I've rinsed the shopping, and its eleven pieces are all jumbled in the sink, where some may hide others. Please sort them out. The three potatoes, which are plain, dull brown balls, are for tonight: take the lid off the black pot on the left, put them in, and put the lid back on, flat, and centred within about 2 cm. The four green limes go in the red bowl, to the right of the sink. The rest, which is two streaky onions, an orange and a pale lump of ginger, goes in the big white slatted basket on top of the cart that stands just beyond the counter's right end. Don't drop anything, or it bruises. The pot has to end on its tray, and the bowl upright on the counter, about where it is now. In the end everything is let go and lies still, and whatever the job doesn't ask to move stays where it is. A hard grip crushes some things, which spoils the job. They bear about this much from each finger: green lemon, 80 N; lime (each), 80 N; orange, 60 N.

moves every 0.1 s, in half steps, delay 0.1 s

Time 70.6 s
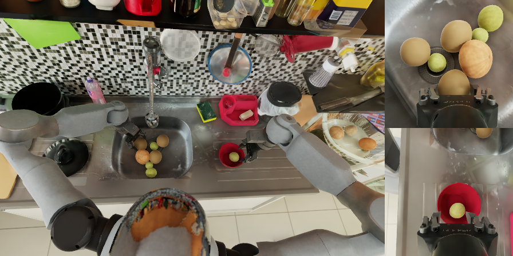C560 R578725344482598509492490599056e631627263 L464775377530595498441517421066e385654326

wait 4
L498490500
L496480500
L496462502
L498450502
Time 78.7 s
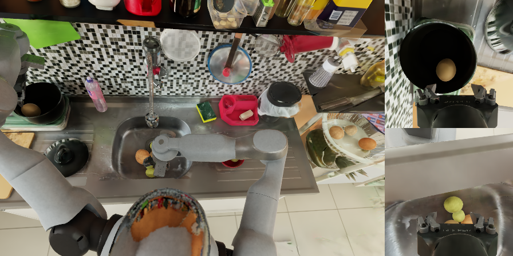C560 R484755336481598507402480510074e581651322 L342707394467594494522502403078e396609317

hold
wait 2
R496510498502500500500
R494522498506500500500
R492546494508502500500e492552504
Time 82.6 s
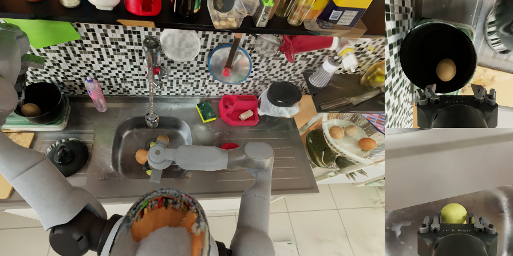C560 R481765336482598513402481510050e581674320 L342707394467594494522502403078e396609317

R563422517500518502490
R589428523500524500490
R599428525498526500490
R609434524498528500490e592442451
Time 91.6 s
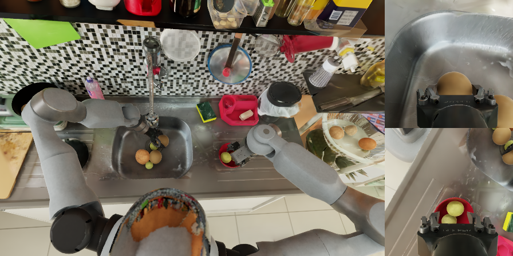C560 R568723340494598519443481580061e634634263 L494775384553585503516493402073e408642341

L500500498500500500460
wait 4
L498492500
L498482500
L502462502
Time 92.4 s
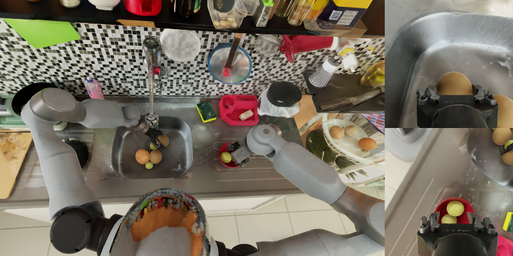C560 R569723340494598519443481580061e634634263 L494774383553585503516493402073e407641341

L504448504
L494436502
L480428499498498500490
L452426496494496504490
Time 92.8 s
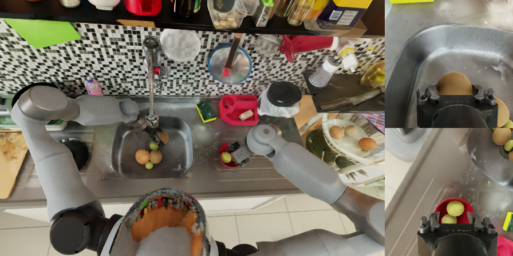C560 R569723340494598519443481580061e634634263 L493763384553585502517493402073e403635337

L432426496494496504490
L410430499494494506490e433478439
L396434495490492509490e433482435
L392434498490490507490
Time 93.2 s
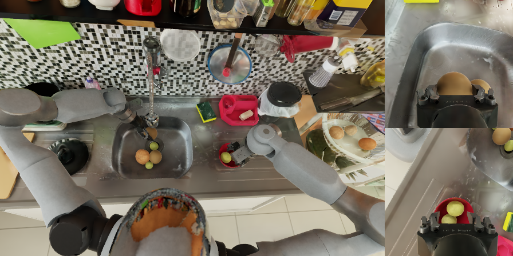C560 R569723340494598519443481580061e634634263 L476750382548588499520488403073e393629327

L388438502492488508490
L380442504493486510490
L380442502491486511490
L380444506493486510490e484468453
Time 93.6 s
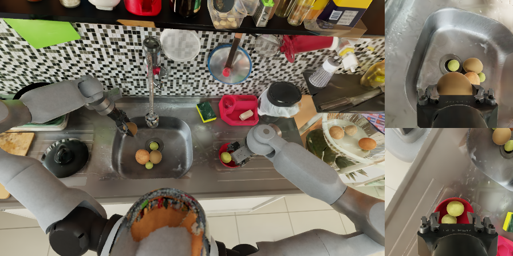C560 R569723340494598519443481580061e634634263 L452738380542591496529482406073e383625314

L378444510495484512490e492460458
L374444513497484514490
L377442514497482514490
L377442522499482514490
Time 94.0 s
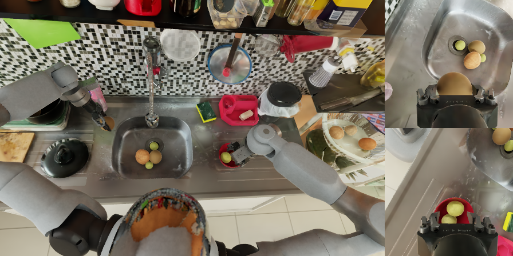C560 R569723340494598519443481580061e634634263 L428727380534594495540480410073e380618306

L377440530501482514490e525450487
L380436542505480516490e536446498
L378436548507480518490
L385438556509480518490
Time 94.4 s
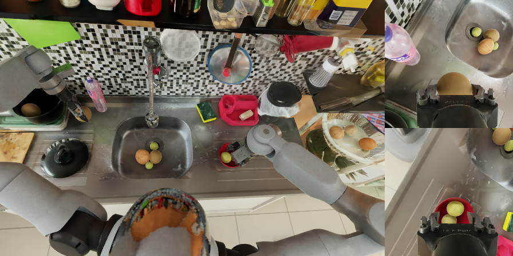C560 R569723340494598519443481580061e634634263 L403716385525597498553485416073e384611303

L383440562511480517490
L383446564511480517490e534484528
L379452566513480519490e534490536
L377464566513480521490
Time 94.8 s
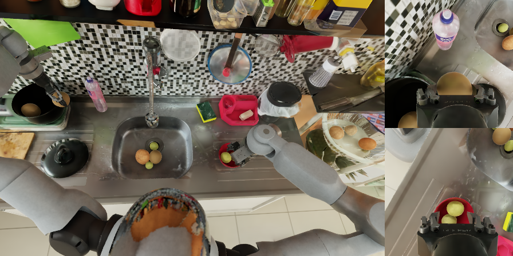C560 R569723340494598519443481580061e634634263 L380706396513599507565497424073e388608307

L377472568515480519490
L385490564515482517490
L391502560515484515490
L412532547511488513490
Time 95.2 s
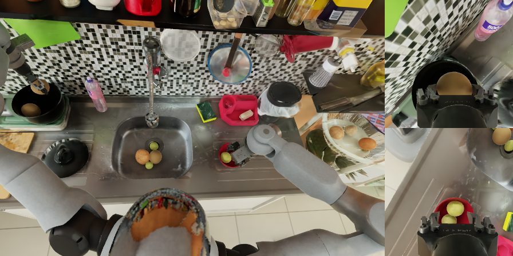C560 R569723340494598519443481580061e634634263 L357703409499599516573512433073e390613314

L428552540511490511490
L463570522506494506490
L486574507
L502570502
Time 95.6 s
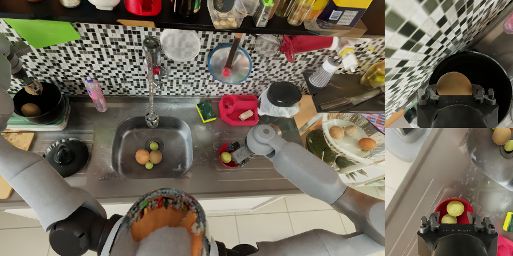C560 R569723340494598519443481580061e634634263 L344715414491597521576521439073e389621319

L504566502
L504558502
L502552502
L502540504
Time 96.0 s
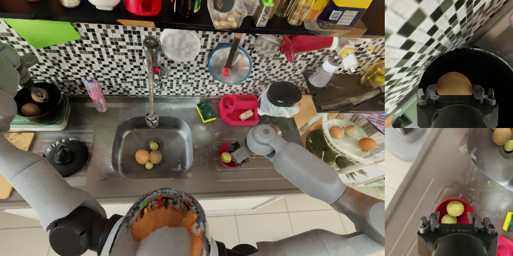C560 R569723340494598519443481580061e634634263 L345728414491597521576520439073e387626321

L502534504
L500524504
L500518502
L500508504e509502510
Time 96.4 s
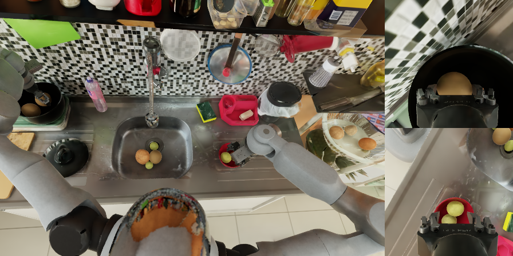C560 R569723340494598519443481580061e634634263 L345735414491597521576520438073e387629322

L502500506e509500510
L498496504
L498496504
L498496504
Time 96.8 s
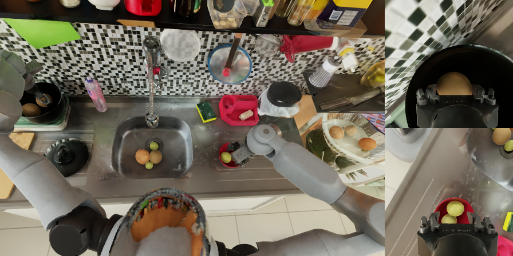C560 R569723340494598519443481580061e634634263 L345736414491597521576520439073e387629322

L498494504
L500496504
L500496504
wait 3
R500500500500500500534 L500498502500500500514
R500500500500500500534 L500500500500500500513
R500500500500500500524 L500500500500500500511
R500500500500500500508
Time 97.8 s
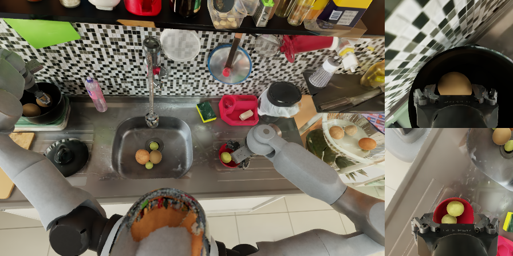C560 R569723340494598519443481580091e634634263 L345736415491597521576521439083e388629323

L500504498
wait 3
R488504503500502504500 L502492498
R476510505498502506500 L504482496
R454520510497506510500 L504466494
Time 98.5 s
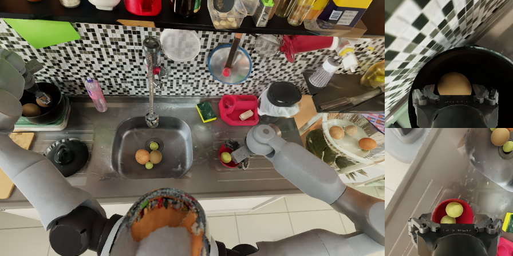C560 R567723341493598519444480580095e633634265 L345735415491597522576521438084e388628322

R437524515497508514500 L506454492
R413530519495510518500 L506436494
R397536523493512522500 L506426494
R385542524493512524500e478554573 L508418492
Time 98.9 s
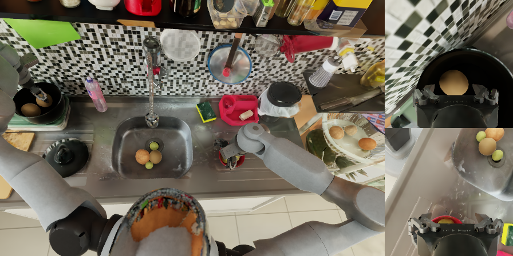C560 R552729343483597516452477585095e630636274 L346724413491597521576520438084e388622319

R381542524493514526500e478568571 L509414489
R373542521493514526500 L513428481
R377542522493516524500 L515446475
R377542518493516524500 L517468475
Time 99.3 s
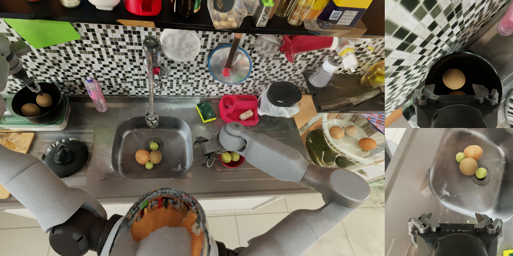C560 R528738348467593514466474590095e624648288 L348709411491597522576521439084e389614314

R377544518493516524500 L515478481
R377542514493516524500e455590552 L507490490e514482499
R377542514493518522500e450596547 L502498496e516488509
R378540510491518522500 L496500496
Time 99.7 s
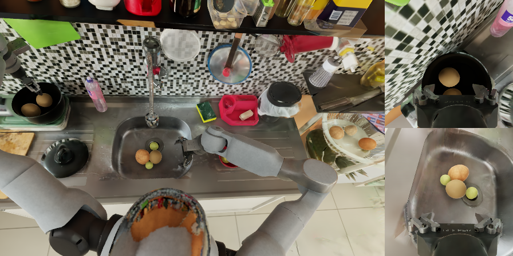C560 R503748351454587515482474595095e616662300 L351704408492597522576520439084e390610310

R382538510493518520500 L498502496
R402530509495516516500
R416524504495512514500
R444514507497510512500e469520518 Le513494509
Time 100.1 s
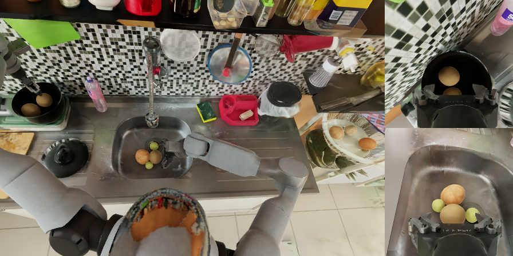C560 R481755353445582517496477597095e606678306 L350705408491597521576520438084e391609311

R462510504496508508500e479500515 Le515494511
R488508505 L496500498
R496506500
hold
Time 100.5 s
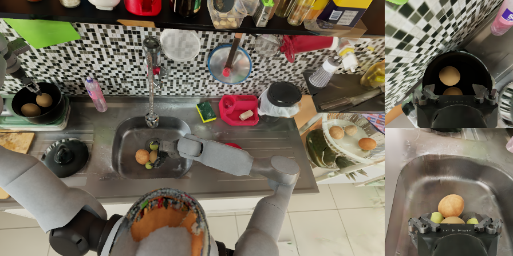C560 R474756354442579519502478598095e601680309 L350704408491597521576521438084e392608312

hold
hold
hold
hold
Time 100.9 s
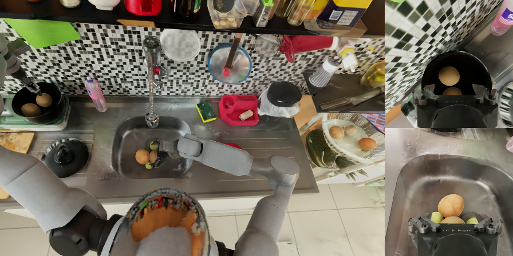C560 R474756354442579519502478598095e601680309 L350705407491597521576520438084e392608312

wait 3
R494510500
R488520501
R476538501
R466548504e463502522
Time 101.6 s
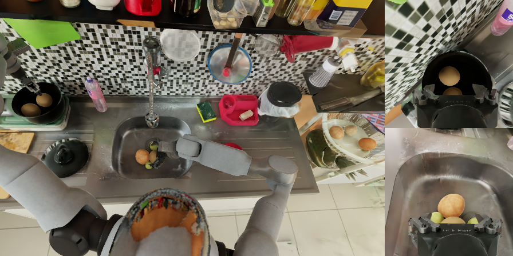C560 R472759354442579519502478598095e599682310 L350705408491597521576520438084e393608312

R462552506e457500524
R469548512
R473538511
R474536507
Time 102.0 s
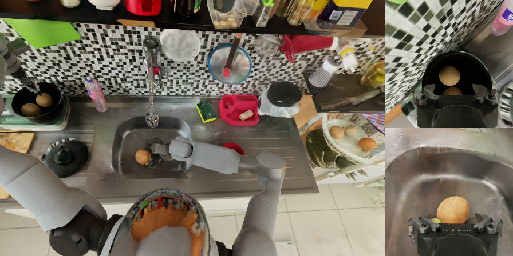C560 R466769356442579519502478598095e592683314 L350705408491597521576520438084e393608312

R480526505
R486520505e480496509
R494510502e490490509
hold
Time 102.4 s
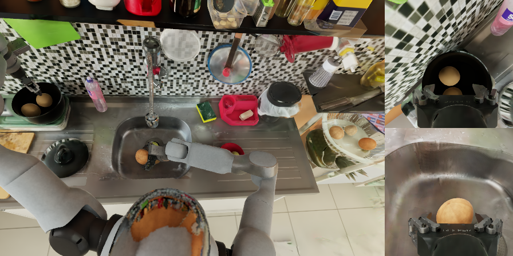C560 R462774356442579518502479598095e587686315 L350705408491597521576520438084e393608312

R500498502
hold
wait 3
R500498502502500500460
R500498502502500500460
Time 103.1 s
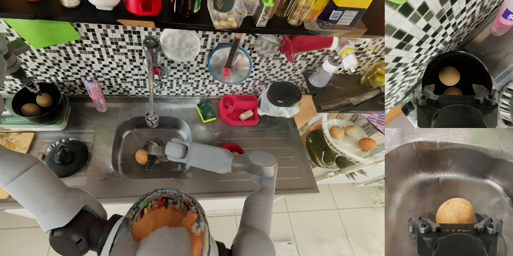C560 R462774357442579519502478598091e587685315 L350705408491597521576520438084e393608312

R500500498500498500460
R500500498500498500460
R500500500500500500460
R500500500500500500460
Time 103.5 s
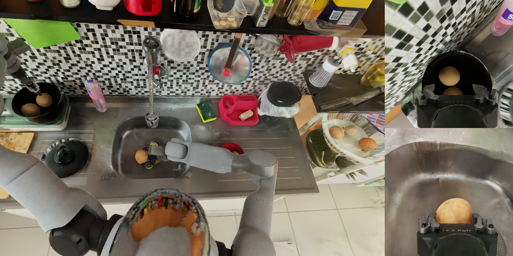C560 R462774357442579519501478598068e587685316 L350705408491597521576520438084e393608312

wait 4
R500490500
R500480500
R498460502
R496444504
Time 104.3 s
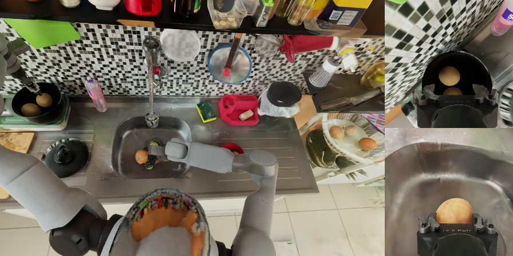C560 R462773356442580518501478598068e588683316 L350705408491597521576520438084e393608312

R504422506
R514410503502502506490e534446498
R540406504502506508490e559440483
R562406503502508508490
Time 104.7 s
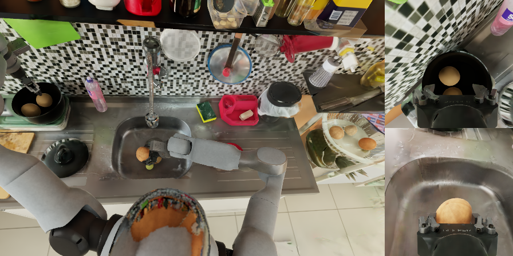C560 R466760355442579518502479598068e593676315 L350705408491597521576520438084e393608312

R589416511500514508490
R601418523498518508490
R614430532494522506490e583444438
R616436540494522506490e573442436
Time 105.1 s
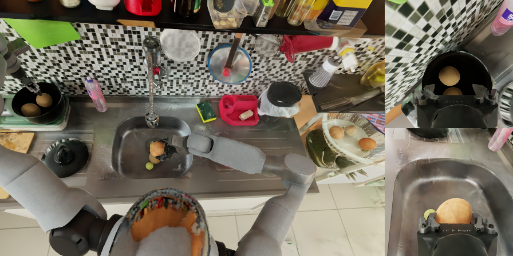C560 R484745358441577523514482597068e610667305 L350705408491597521576520438084e393608312

R622448544494522502490
R626460540492524502490
R626462540492526500490
R630462543492528500490
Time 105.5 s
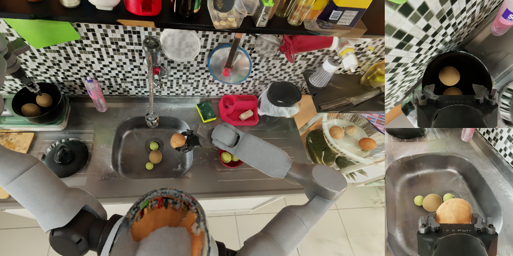C560 R509736365443578527530488595068e623658292 L350705408491597521576520438084e393608312

R628458541494528502490
R630460539494528502490e533462438
R630460535494528500490e529462442
R636464531494528498490
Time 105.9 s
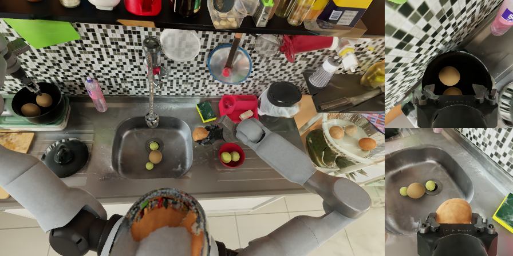C560 R535729372448579533547494588068e631653279 L350705408491597521576520438084e393608312

R637468525492530500490
R635470521494530500490
R637470515494530500490
R637470509494530500490
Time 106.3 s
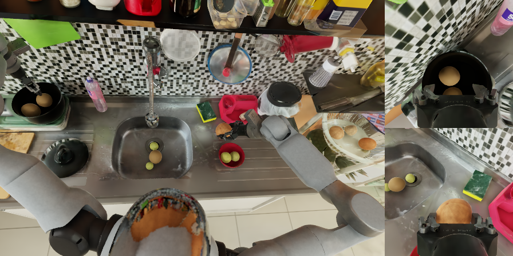C560 R562724376456581538564499577068e635649268 L350705408491597521576520438084e393608312

R637470507496530500490
R638472503496528500490
R640472497496528500490
R640472495496530498490e498452460
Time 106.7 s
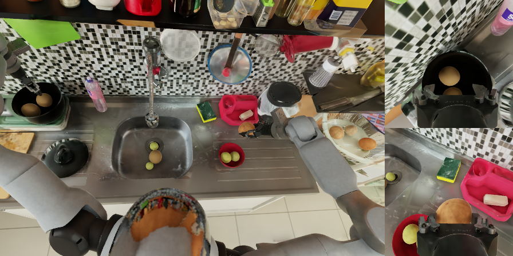C560 R589719377464583543578502563068e637644258 L350705408491597521576520438084e393608312

R638472491496530498490e496452464
R640470489498528498490
R640470487500528498490
R639470485498528498490
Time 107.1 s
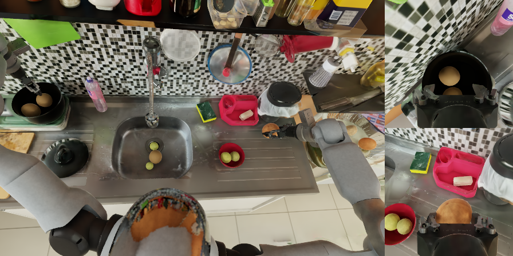C560 R616714375474585546589503546068e637636251 L350705408491597521576520438084e393608312

R637470483498528498490e491464484
R639468485500528498490
R638468487502528496490
R640468489502528496490
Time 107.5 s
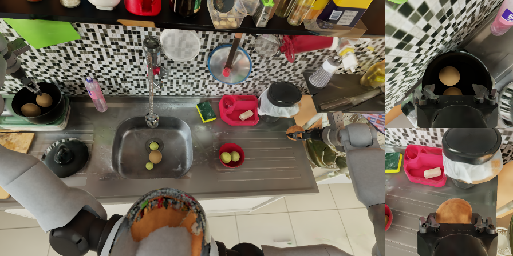C560 R643709371484586549596502528068e636631248 L350705408491597521576520438084e393608312

R640468491502528496490e493480514
R640466497502528494490e491482526
R640468505504528492490
R639474509506528494490
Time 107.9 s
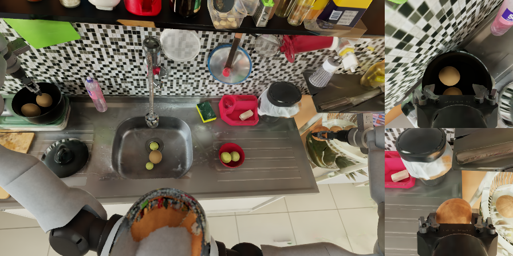C560 R671704370497586552600499509068e635629251 L350705408491597521576520438084e393608312

R639490511506528492490
R639494517507528490490
R633504517509526489490
R631512513509526489490
